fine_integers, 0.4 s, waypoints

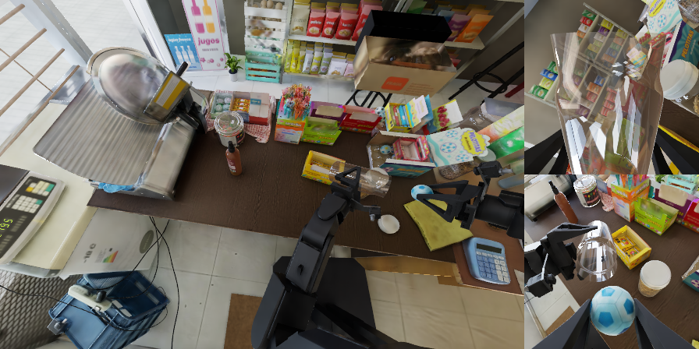R 317 -22 319, 53 57 -62, 62 -77 -17, 41. L 394 97 238, 76 -65 2, -31 -39 -87, 71. Camera 154 397 755, 43 -1 -90, 1 -100 2
31687,-2160,31940,-23882,-7329,-10404,4086,39416,9743,23846,-12990,15701,-20583,7066

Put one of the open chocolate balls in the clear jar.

32509,1466,30110,-23363,-7483,-10316,3575,39419,9718,23834,-13001,15697,-20585,3007
